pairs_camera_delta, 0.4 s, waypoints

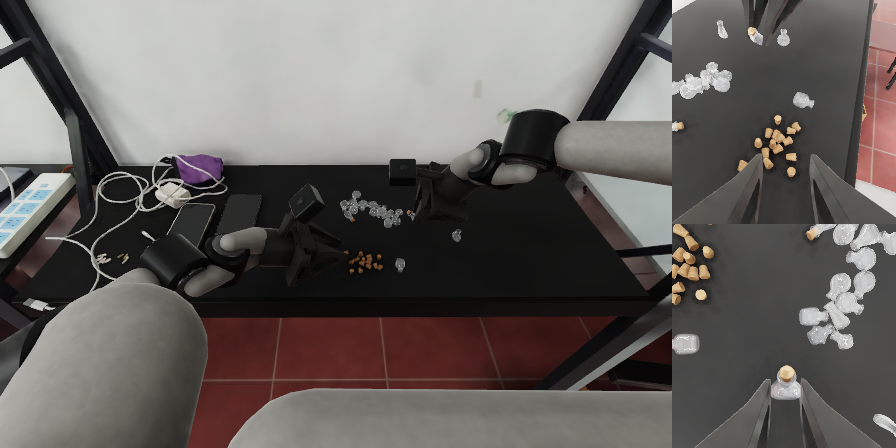R 154 -14 619, -36 48 80, 10 -83 55, 18. L 3 44 557, 86 8 50, 33 66 -68, 30. Base. Camera 499, 0 -70 -72

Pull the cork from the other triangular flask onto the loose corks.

R: position x=+42 y=+25 z=-15 rotation rx=+1.1 ry=-8.5 rz=+19.3 grip=-6 | L: position x=+120 y=-2 z=+3 rotation rx=+0.7 ry=+0.4 rz=+0.1 grip=+1 | base forward=+0 left=+0 turn_left=+0.0
